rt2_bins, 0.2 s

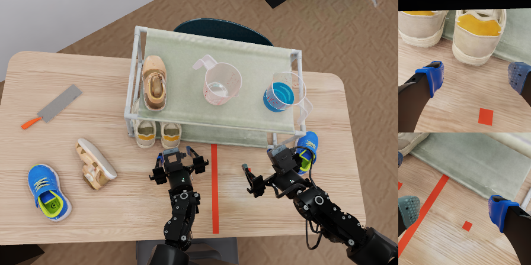R 277 -83 163, 63 34 -69, 47 -88 0, 78. L 316 132 56, 79 13 -60, 25 -96 11, 73. Camera 155 199 864, 27 -17 -95, -2 -99 17

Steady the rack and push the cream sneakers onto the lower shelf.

0 127 126 128 127 129 127 48 129 127 128 128 128 128 60
